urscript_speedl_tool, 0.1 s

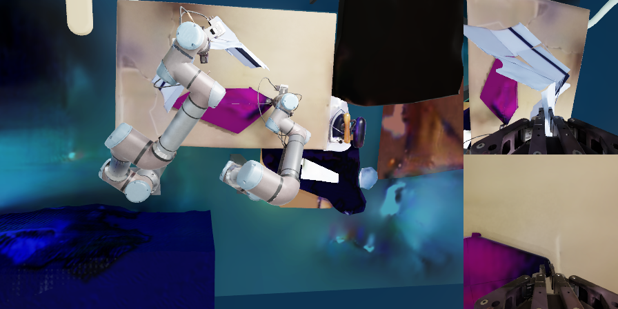R 423 1665 30, 0 100 0, 99 0 -15, 10. L 31 1219 236, 19 98 8, -8 -7 99, 9. Camera 1956, 11 98 -15, 99 -11 0

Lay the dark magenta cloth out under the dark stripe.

speedl(in_tool([-0.002, -0.018, -0.001, 0.00, 0.00, -0.02]), a=5) # right
rq_move(255) # right
speedl(in_tool([0.000, 0.000, 0.000, 0.00, 0.00, 0.00]), a=5) # left
rq_move(255) # left
